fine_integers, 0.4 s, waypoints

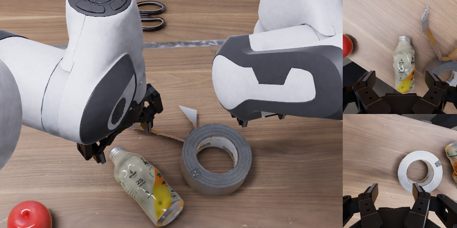R 467 -153 166, 0 0 -100, -21 98 0, 59. L 420 83 168, 0 0 -100, 59 -81 -1, 85. Camera 25 17 886, 53 -2 -85, -3 -100 0
46659,-15347,16587,3269,-31236,-42,5912,41978,8259,16768,-29802,-9787,43,8483

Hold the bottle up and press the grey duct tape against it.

done
